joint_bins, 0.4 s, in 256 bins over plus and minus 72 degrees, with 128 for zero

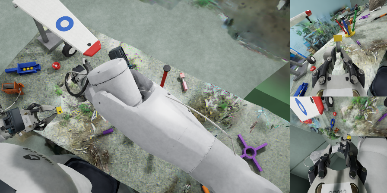R joints 12 -58 -1 -113 131 52 -23, 334 76 296, 10 62 -78, -40 -70 -60, 41. L joints 24 -35 65 -114 22 57 74, 258 167 116, 73 -69 3, -62 -68 -39, 12. Camera 176 -213 956, 30 17 -94, 48 -88 0

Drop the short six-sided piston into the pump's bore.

136 123 119 130 128 122 133 84 192 155 39 107 203 128 62 0
